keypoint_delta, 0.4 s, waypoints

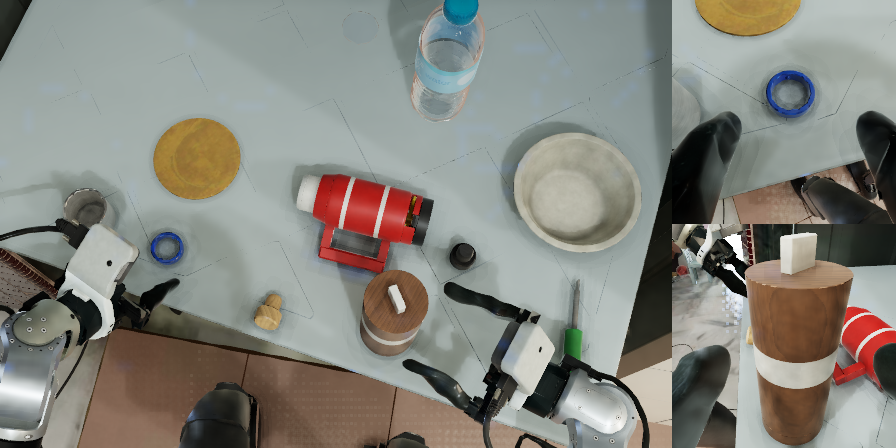R 96 828 152, -86 8 50, 50 1 86, 71. L -204 893 233, 42 67 61, 82 0 -57, 61. Camera 937, 0 95 30, 100 0 0

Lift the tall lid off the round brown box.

R466504517501501499500501500 L500500500496500503504500497
